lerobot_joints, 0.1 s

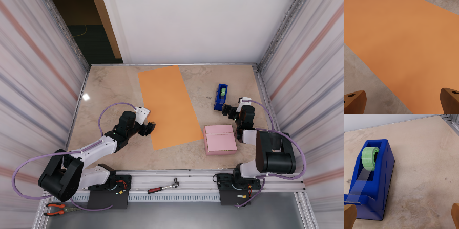R joints -5 84 21 37 0 7, 374 -337 88, 89 -8 -44, -14 -98 -11, 93. L joints -28 68 24 10 2 4, 293 141 97, 70 -41 -59, -54 -84 -5, 72. Camera -158 -5 952, 49 1 -87, 0 -100 -2
{"right_j1.pos": -4.9, "right_j2.pos": 83.9, "right_j3.pos": 21.2, "right_j4.pos": 36.8, "right_j5.pos": 0.4, "right_j6.pos": 7.3, "right_grip.pos": 100, "left_j1.pos": -28.2, "left_j2.pos": 68.3, "left_j3.pos": 23.6, "left_j4.pos": 9.5, "left_j5.pos": 1.9, "left_j6.pos": 3.9, "left_grip.pos": 78}

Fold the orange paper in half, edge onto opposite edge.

{"right_j1.pos": -4.9, "right_j2.pos": 83.9, "right_j3.pos": 21.2, "right_j4.pos": 36.8, "right_j5.pos": 0.4, "right_j6.pos": 7.3, "right_grip.pos": 100, "left_j1.pos": -40.7, "left_j2.pos": 68.4, "left_j3.pos": 30.8, "left_j4.pos": -2.1, "left_j5.pos": -0.5, "left_j6.pos": 3.9, "left_grip.pos": 68}
